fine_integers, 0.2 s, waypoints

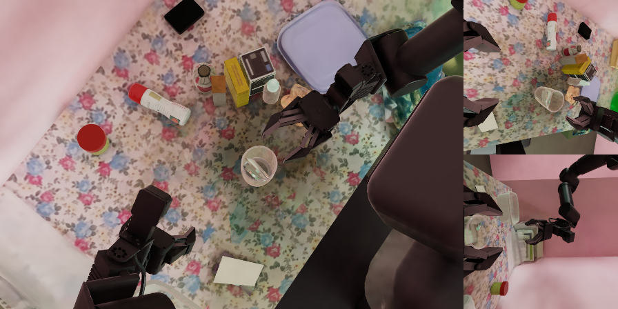R 269 -42 151, 26 96 8, 96 -26 -2, 54. L 341 187 166, 0 -56 -83, -99 -12 7, 75. Camera 205 189 1199, 12 -16 -98, -81 -59 0
26926,-4241,15072,-13377,-10027,-14394,5421,34073,18697,16638,19933,-17328,5396,7519

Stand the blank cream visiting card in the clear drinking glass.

26057,-7258,16780,-14143,-10630,-13917,6984,34216,17614,16046,21107,-16168,5239,7500
